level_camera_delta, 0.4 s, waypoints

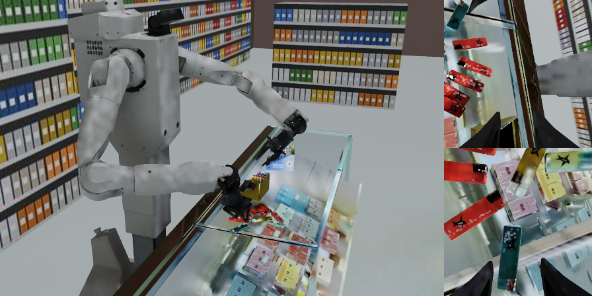R 72 833 1523, 27 92 29, 75 -1 -66, 44. L 158 683 1716, -72 65 -23, -68 -60 42, 30. Camera 891, 0 34 94, 100 0 0

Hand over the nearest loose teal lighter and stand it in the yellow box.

R499502502501499501501 L489511496500502501501
